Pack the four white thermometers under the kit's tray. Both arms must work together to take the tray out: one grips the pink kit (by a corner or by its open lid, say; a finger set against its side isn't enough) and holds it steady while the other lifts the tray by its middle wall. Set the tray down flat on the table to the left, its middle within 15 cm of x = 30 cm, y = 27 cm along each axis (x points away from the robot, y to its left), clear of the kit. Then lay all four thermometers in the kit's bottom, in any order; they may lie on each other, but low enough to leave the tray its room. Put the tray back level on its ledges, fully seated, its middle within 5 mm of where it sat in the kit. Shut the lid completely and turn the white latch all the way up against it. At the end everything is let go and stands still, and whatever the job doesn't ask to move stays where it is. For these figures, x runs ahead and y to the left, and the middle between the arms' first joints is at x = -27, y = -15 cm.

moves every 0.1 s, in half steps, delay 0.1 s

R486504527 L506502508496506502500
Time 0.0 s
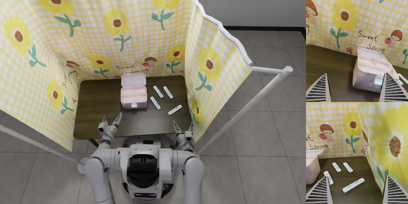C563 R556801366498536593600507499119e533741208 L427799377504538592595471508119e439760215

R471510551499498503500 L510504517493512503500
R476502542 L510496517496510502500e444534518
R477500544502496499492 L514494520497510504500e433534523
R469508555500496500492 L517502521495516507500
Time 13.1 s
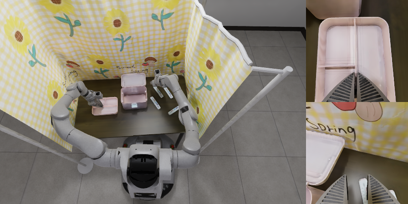C563 R504832470476584548593507535044e550764355 L393844416523597502507500400002e379715343

R546520476489488490500e541466516 L500538496
R541506489492490493500 L501526497
R531504490492492493500 L502520499
R525508488494492492500 L503512501
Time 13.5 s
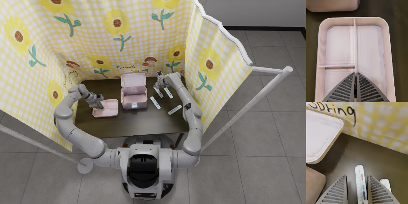C563 R511836464477589539590505543044e556760357 L392851415523597501507500400002e381719345

R521506488495494494500 L502510499
R517506490496496495505e517478507 L500506500500500500529
R515508490496496495505e517476507 L500502500500500500529
R518496505498498496500 L496476500500500500524
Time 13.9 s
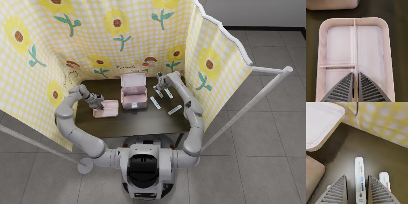C563 R514839460479592534588503547047e558757358 L392853415522597501506500400018e382720346

R508494503499498498500 L491458500500500500508
R503498501 L486464502
R502502499 L485472501500500500507
R504502498500498500500e511488504 L485474496500500500507
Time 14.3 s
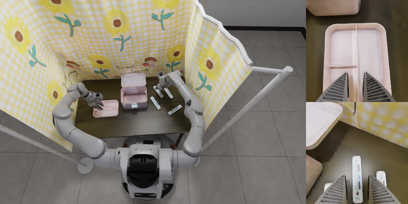C563 R516839461479592533588503548048e559754359 L392846416524597501506500400035e380717344

R504502498e512484506 L486474498
R503490507 L490478498
R503492505 L490484498
R501500502499498498500 L489488496
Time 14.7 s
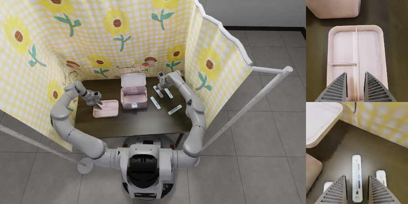C563 R516839460479592533587503549048e561753360 L391841416524597502506501400039e379715342

Re500486504 L489490496
L491490495e503486501
R500494504 L491492495e504486503
L499482507
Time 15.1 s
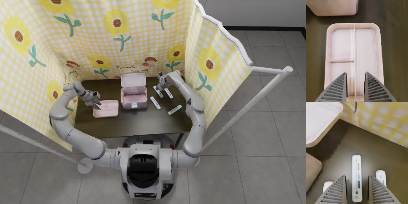C563 R516839460480592532587502549048e561752360 L389840414523597501507499400040e379713342

R503502496 L500488504
R503502496
R501504497e505490502
Re505490502
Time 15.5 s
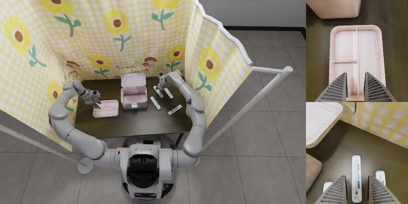C563 R516840460479593532587502549048e562751360 L389838416523597502506501400040e379712342

R503492507
hold
hold
hold
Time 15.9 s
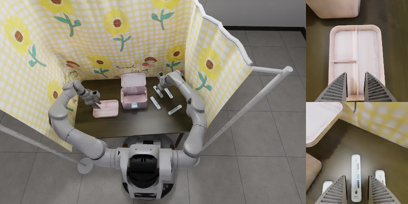C563 R517839460480593532587502549048e562750360 L389838415523597502506500400040e379712342

hold
hold
hold
hold
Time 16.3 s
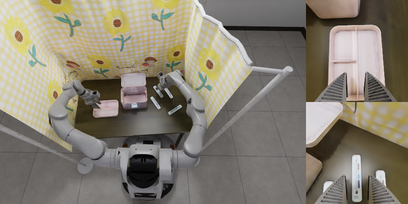C563 R516839460480592532587502549048e562750360 L389838415523597502506500400040e379712342

R495528504
R494554510499498498500
R491562509
R486558509497498499500
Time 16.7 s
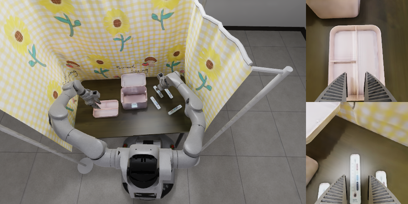C563 R517845462480593532587501550048e559752360 L389838415523597502506500400040e379712342

R487550506
R487538506
R491528504
R492524502
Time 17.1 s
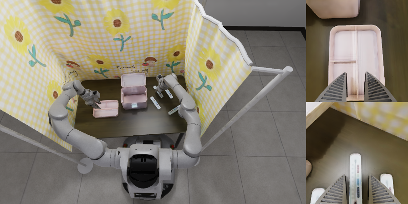C563 R515854464480593531587502550048e550753360 L389838415523597502506500400040e379712342

R494520501
R495518498
R496514497
R496512497
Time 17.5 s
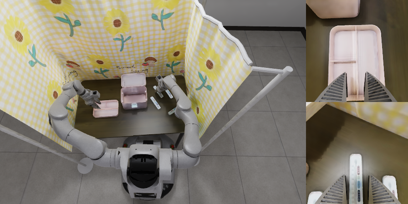C563 R514857465480593531587502550048e545754360 L389838415523597502506500400040e379712342

R499510498499500498466
R498508496499500498466
R496504497500498500484
R498504496500498500489
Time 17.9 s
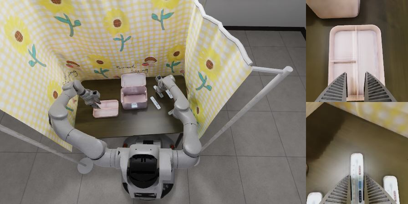C563 R514858465480593531587501550027e542754360 L389838415523597502506500400040e379712342

R503504496499500498489
R500504496499500498489
R498476496
R501450497
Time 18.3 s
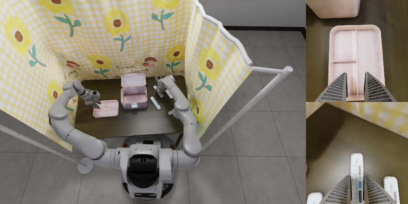C563 R514857464481593531586501551027e543754360 L389838415523597502506500400040e379712342

R505422502
R504410505
R504440505
R504476505
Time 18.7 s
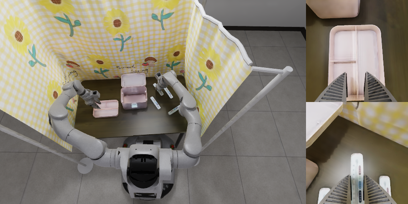C563 R514845464481593531586501551027e551750362 L389838415523597502506500400040e379712342

R500492500
R498494501
R498494501
R498494501
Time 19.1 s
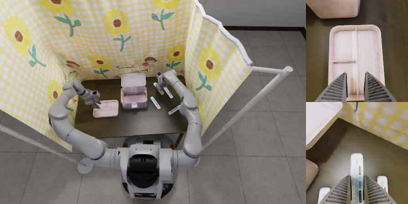C563 R514844464481593531586500551027e552749362 L389838415523597502506500400040e379712342

R498494501
hold
hold
hold
